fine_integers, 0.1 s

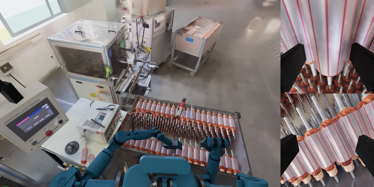R 385 -415 72, 27 1 -96, -65 -74 -19, 72. L 422 -212 -5, 9 -57 -82, 20 82 -54, 57. Camera -116 59 1202, 70 5 -71, 5 -100 -2
38499,-41485,7215,-28103,10865,-3862,7200,42187,-21168,-539,2445,28565,-8765,5741

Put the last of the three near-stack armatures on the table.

38510,-41498,7214,-28103,10858,-3875,7200,42152,-21211,-693,2465,28544,-8823,1702
